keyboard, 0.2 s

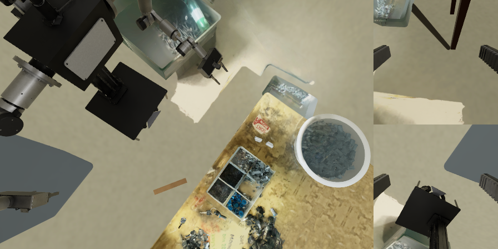R -609 879 -139, 0 100 0, -100 0 3, 92. L 225 1157 518, 66 65 -38, -52 2 -86, 92. Base. Head 0 28. Camera 972, 0 98 18, 100 0 0

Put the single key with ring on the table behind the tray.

B 10 2 0.2
